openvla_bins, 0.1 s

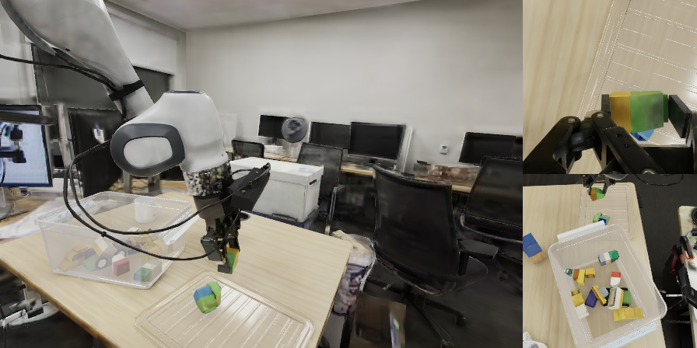R -67 179 537, 17 92 34, -23 38 -90, 55. Camera 433, 7 -97 -24

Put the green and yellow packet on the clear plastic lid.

133 142 126 128 128 128 47
